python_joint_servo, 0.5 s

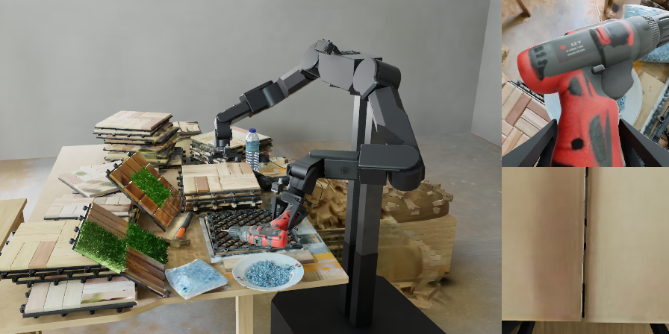R joints -27 54 44 -71 -11 64 15, 362 -362 74, 8 37 -93, 99 -14 3, 99. L joints 20 -54 -41 107 60 62 -49, 417 396 187, 50 23 -83, 42 -91 1, 57. Camera 984 1687 878, -32 -88 -34, -94 34 0
right.servo_j([-0.478, 0.938, 0.764, -1.246, -0.194, 1.120, 0.258])
right.gripper.move(0.099)
left.servo_j([0.355, -0.936, -0.710, 1.875, 1.041, 1.090, -0.858])
left.gripper.move(0.057)

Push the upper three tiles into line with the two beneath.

right.servo_j([-0.519, 1.048, 0.731, -1.301, -0.384, 1.235, 0.322])
left.gripper.move(0.016)
